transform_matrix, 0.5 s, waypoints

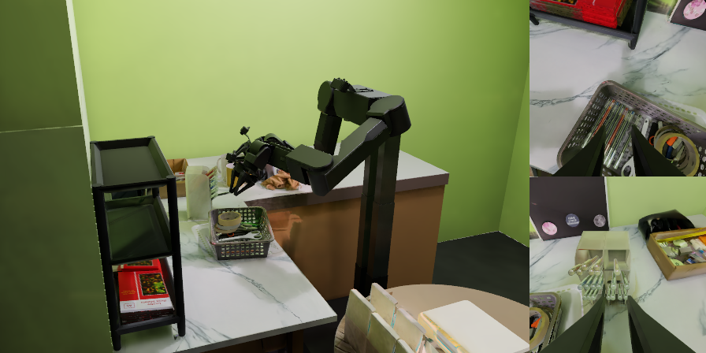R 452 -221 239, 88 -26 -40, -28 -96 0, 23. L 553 112 232, 63 16 -76, 26 -97 1, 26. Camera 1010 1610 856, -33 -88 -34, -94 35 0
right matrix: 0.381 -0.278 0.882 0.452 -0.108 -0.961 -0.256 -0.221 0.918 0.002 -0.396 0.239; gripper: 0.023
left matrix: 0.732 0.257 0.631 0.553 0.199 -0.966 0.163 0.112 0.651 0.006 -0.759 0.232; gripper: 0.026

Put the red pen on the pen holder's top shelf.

done
